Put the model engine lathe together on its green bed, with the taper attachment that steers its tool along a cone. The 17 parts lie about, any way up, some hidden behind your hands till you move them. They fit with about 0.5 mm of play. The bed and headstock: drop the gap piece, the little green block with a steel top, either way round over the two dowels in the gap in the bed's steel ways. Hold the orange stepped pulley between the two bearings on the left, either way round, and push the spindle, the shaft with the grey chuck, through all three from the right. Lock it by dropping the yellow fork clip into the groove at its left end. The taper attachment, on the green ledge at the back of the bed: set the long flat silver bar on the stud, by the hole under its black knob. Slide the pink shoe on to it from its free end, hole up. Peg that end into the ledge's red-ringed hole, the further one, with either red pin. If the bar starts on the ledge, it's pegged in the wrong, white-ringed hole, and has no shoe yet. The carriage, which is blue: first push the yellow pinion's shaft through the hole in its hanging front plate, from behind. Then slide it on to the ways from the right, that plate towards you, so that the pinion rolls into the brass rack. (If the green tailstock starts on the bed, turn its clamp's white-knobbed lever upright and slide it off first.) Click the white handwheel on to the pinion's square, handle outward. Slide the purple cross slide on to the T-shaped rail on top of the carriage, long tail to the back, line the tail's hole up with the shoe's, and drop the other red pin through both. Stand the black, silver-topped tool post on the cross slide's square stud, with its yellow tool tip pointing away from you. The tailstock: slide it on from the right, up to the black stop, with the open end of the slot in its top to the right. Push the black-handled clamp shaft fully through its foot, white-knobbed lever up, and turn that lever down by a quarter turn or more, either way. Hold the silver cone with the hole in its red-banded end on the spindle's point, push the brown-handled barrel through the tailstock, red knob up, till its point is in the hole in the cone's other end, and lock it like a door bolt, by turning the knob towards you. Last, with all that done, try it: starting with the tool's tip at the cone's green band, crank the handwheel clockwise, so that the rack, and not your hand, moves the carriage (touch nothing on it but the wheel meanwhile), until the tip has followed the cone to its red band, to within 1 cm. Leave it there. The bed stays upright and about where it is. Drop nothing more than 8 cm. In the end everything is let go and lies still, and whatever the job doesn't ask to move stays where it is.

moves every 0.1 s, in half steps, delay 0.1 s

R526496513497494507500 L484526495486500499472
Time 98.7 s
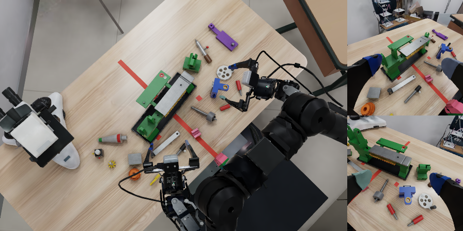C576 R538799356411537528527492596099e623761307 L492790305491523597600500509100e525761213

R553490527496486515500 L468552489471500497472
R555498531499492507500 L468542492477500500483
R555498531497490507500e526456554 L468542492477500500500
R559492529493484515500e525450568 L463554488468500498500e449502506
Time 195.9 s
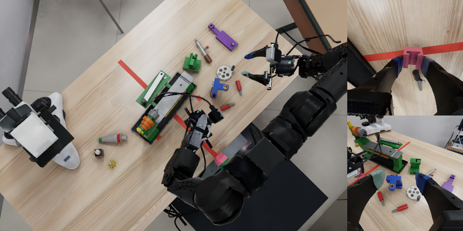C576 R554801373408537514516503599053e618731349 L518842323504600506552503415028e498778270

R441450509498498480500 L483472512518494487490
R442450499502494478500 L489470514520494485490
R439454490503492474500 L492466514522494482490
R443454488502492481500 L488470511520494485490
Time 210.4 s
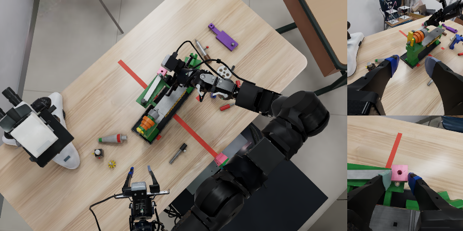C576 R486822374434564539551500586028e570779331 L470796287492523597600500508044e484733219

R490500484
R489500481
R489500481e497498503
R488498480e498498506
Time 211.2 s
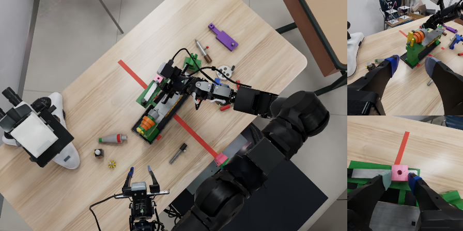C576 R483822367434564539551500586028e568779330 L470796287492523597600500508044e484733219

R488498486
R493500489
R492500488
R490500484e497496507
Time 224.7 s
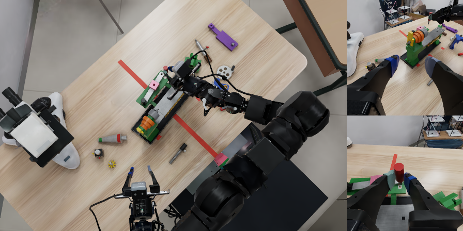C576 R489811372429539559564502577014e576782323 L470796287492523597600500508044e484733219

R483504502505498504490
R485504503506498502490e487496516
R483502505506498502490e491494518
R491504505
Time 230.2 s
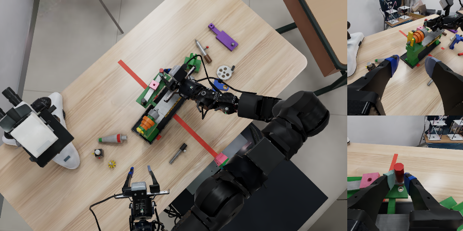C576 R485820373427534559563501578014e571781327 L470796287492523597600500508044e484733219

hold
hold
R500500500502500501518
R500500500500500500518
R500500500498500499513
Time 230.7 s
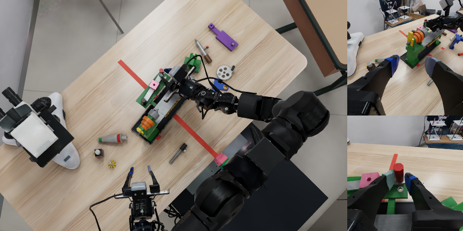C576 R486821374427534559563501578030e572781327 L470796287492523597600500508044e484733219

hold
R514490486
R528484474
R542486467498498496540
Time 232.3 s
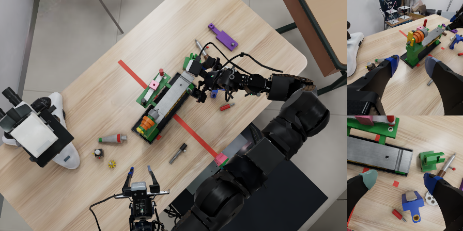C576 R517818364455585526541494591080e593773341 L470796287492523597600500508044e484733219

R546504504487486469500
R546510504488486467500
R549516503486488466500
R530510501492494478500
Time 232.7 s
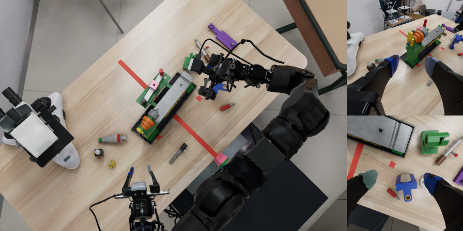C576 R524819364470594514532496595080e593770345 L470796287492523597600500508044e484733219

R526510503494494482500
R528514500492492478500
R531516499490492477500
R517510501494496488500
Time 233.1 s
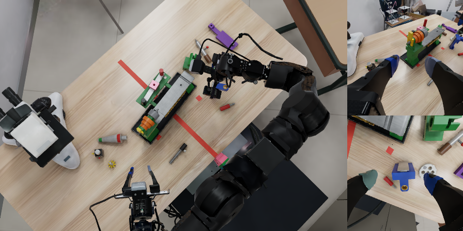C576 R530821364484598507527497596080e591769347 L470796287492523597600500508044e484733219

R513508500495496491500
R515510497494496488500
R515512497496496486500
R512512497494494488500e492486517
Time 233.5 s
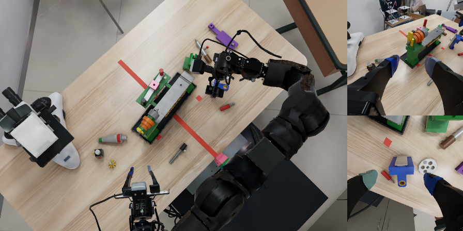C576 R533823364491600504524498597080e590768348 L470796287492523597600500508044e484733219

R514510498494494488500e492484519
R518508507497496488500
R512506504499498492500
R508504499
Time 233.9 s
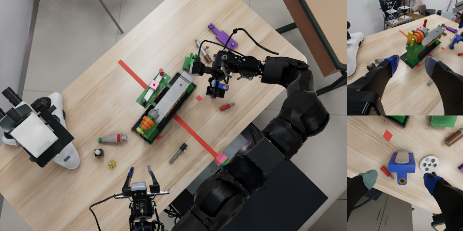C576 R535825364498600500521500598080e588767350 L470796287492523597600500508044e484733219

R504502498
hold
hold
hold
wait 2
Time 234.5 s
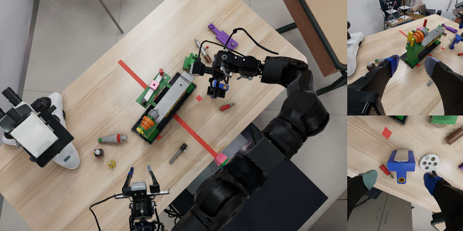C576 R536825364499600500520500598080e588767350 L470796287492523597600500508044e484733219

hold
R502516501
R502526501500502500500
R504526501
R504524498
R503522500
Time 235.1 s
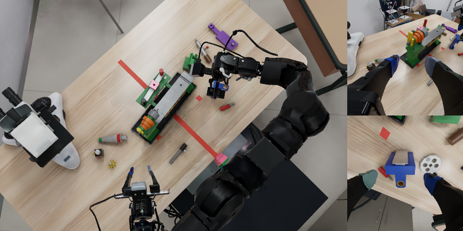C576 R536829364499600500521500598080e587767349 L470796287492523597600500508044e484733219

R501520498
R501512498
R501512498e498494506
R500514500e498494506
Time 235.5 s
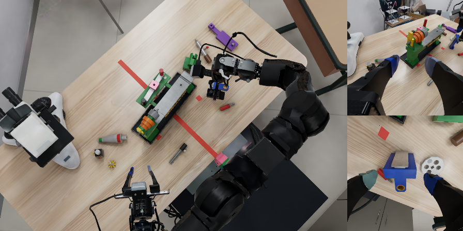C576 R536832363499600499520501598080e587768349 L470796287492523597600500508044e484733219

R502514504
R502510507
R500506503500502500465
R500502500499502502465
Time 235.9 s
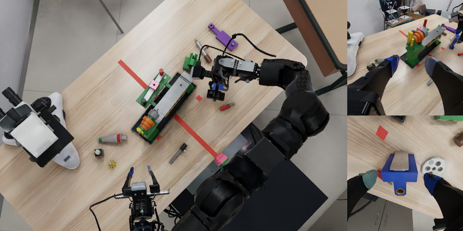C576 R536834364500600500521500598067e587768349 L470796287492523597600500508044e484733219

R499500502499500502478
R499500502500500500490
R500500500500500500490
R499500502502502501490
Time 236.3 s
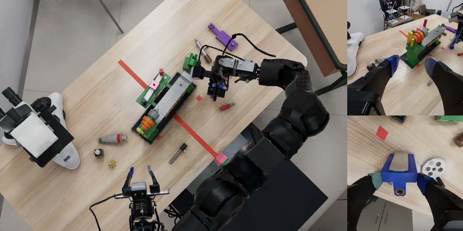C576 R536834364500600499521501598056e587768349 L470796287492523597600500508044e484734219

hold
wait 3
R500476500502500504490 L488524503498486499508
R502452501504502508490 L475548503497470497508
R507454503509504520490 L471560505497462497500
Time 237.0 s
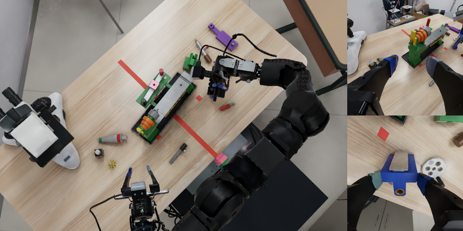C576 R536831363497600501522500598056e590766349 L467800287483525595598499518051e486737219

R511468509515508530490 L471558505497462497500
R523480503516508531490 L469556506497462497500
R524480502516508531490 L469556506497462500500
R524478502516508531490 L468556505497462500500
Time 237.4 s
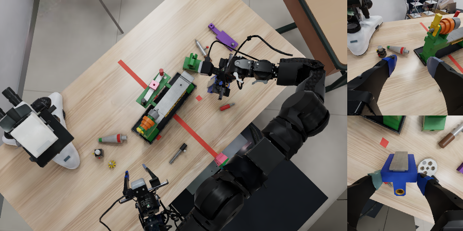C576 R537825365473596512529496596056e602762348 L462813287459528587590498544051e490750219

R523480503516508531490 L467556506498462499500
R523480500515508533490 L464556507498462499500
R524482499515508533490 L465556505497462497500
R524482499516508531490 L465554505496462499500
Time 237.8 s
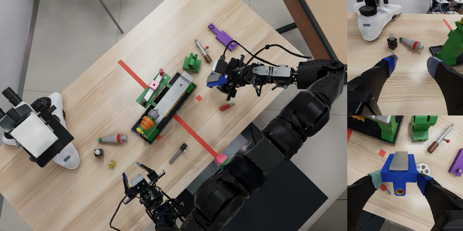C576 R539820366451583526537492593056e613755345 L456825288438531572575498566051e496763224

R524484499515508530490 L465554505497462500500
R521482496513506531490 L465556505497462500500
R520482498515508530490 L466556504496462499500
R520482498515508530490 L465556502496460499500
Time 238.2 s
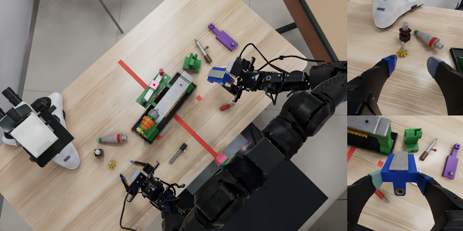C576 R542815367435565539544491589056e620749341 L451836289422533553556499583051e502774233

R520486498513508528490 L466552504498464499500
R517494501509506518490e513504477 L478532502498476499500
R516492503509506520490 L486510499499490502500
R512480504513508531490 L491500498
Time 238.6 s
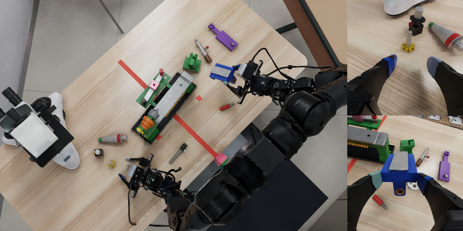C576 R544812367426548547549492587056e622749337 L448844290415536539541499591051e505780243

R517482504515510533490 L494498498
R519484502515510533490 L496496502
R512492502509506520490 L495496503
R509492502507506516490 L496496502
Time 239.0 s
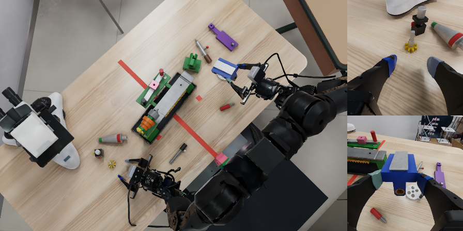C576 R547808368421529554555495583056e624752332 L447844289414535538541500591051e505780244

R507484503511504522490 L496496502
R507484503512506523490
R509490505509506520490
R506486502509506520490
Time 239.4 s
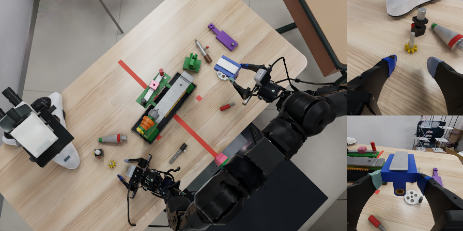C576 R549806368420513559559499581056e623756328 L447844290414535538540500592051e505780244

R506484505511506522490
R505486504509504518490 Le508504499
R502494504504502508490 Le508504499
R497496503 L503504497
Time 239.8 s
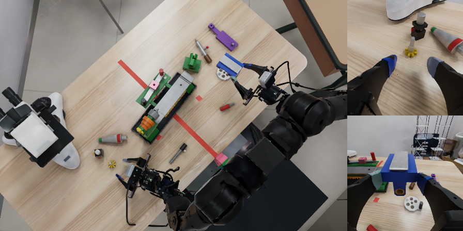C576 R550804369421502562562501579056e622759325 L444842290413532538540500592051e505780244

R496496502 L508508496
R497496503 L506504499
R499496502 L501502498
L500500500
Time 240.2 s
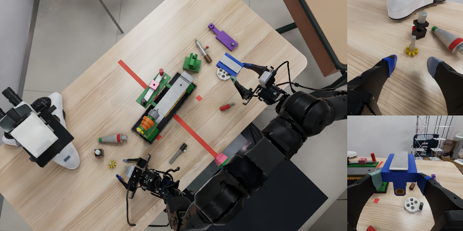C576 R550804369421501562562501579056e622759325 L446843290414534538540500592051e506781244

hold
hold
hold
hold
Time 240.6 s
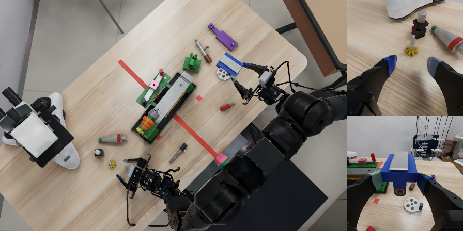C576 R550804369421501562562501579056e622759325 L446843290414534538540500592051e506781244

L488508508
L480514515501502498500
L479510517
L477504512
L481506511
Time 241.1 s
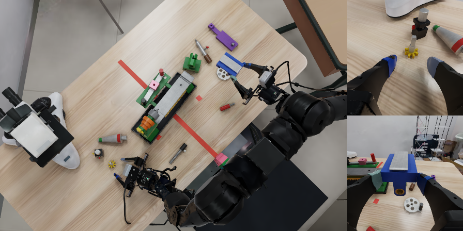C576 R550804369421501562562501579056e622759325 L443846291414535538540499592051e505781249

L483502512
L491500508
L491500508
L488502508
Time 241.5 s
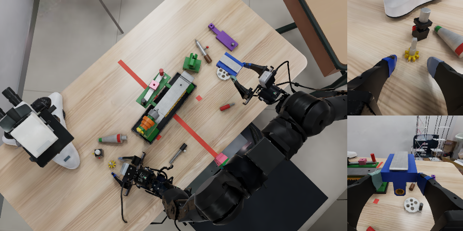C576 R550804369421501562562501579056e622759325 L441847292414535538540499592051e504782253

L483502512
L485500509
L491498505499500502465
L495496503499500502465
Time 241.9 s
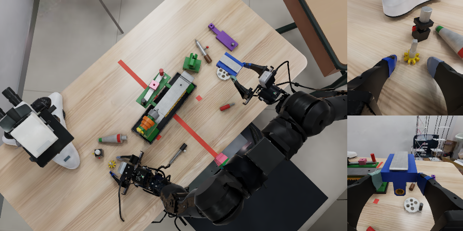C576 R550804369421501562562501579056e622759325 L439848293415536538540499592040e503782257

L498496506500500500477
L498496506502502501491
L498496506502502501491
L496498499499500502491
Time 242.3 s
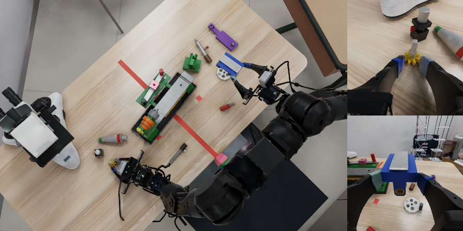C576 R550804369421501562562501579056e622759325 L439848294415536538541499591027e503782257

L497498503
hold
hold
hold
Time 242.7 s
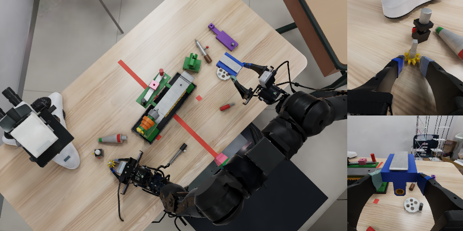C576 R550804369421501562562501579056e622759325 L438847293415535538541500591027e503781256

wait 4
R480488489488498508490 L502470501500502503490
R462476477475494516490 L503440503499504507490
R450466470469492519490 L511424509498512519490
R451466471469494519490 L520426516497516526490
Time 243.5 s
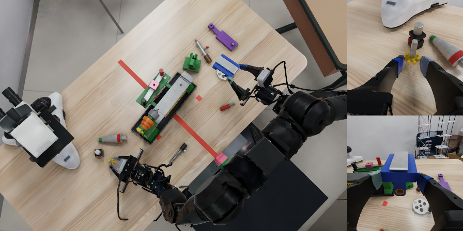C576 R545801366420502560560513579056e622759325 L438840295414531540543503590027e502780249

R469478481480496512490 L518456512499512517490
R468478479480496512490 L521458512498512519490
R460476476473494514490 L521444512494514526490
R466476478480494515490 L514458508497512520490
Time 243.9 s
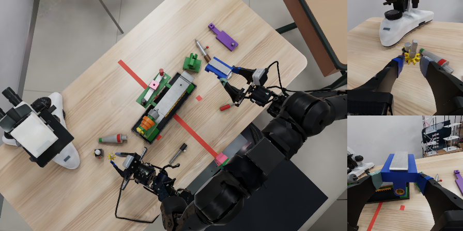C576 R538796362418505557555534577056e622759325 L442827298414516549551514585027e501778241

R466476478480496515490 L515458510497512520490
R460476476472496516490 L523446513494514526490
R466476478479494514490 L518458509498512519490e512496479
R465472480480494515490 L518460512498512519490e515498481
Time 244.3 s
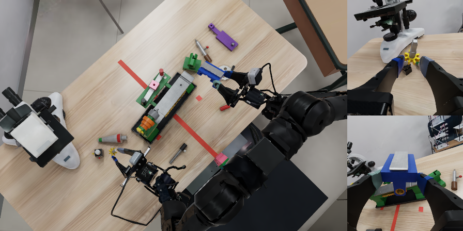C576 R532792358416505554550547573056e622760325 L445818301417505556556523580027e501776238

R459472475473494514490 L520448511496512525490
R465474480482496513490 L518458512498510519490
R465472480480496515490e488520486 L517458511497510520490
R459474475472494516490 L525450517493514528490
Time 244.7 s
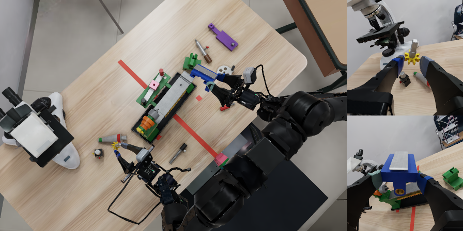C576 R525789354414507551543562565056e620763324 L449808305423493563558534574027e502775234

R468472479480496515490 L520462513495510519490e516500487
R465470480481496518490 L522460515498510519490e521502486
R457472473473494517490 L526452516497512523490
R465474477480494515490 L522462515498510519490
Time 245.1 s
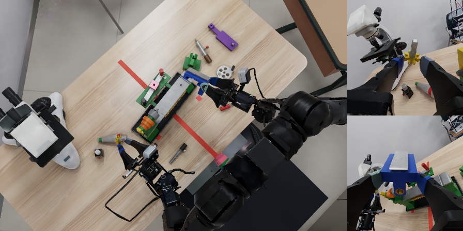C576 R518784350412506547535576555056e617767321 L455799309433482572558547567027e503774232

R465468477480494515490 L519464515497510520490
R457470473473494517490e471532466 L531454525494514526490e512500492
R465470477480494515490e476528463 L520462516498510519490e516504493
R467468481479496517490 L519466515499508517490
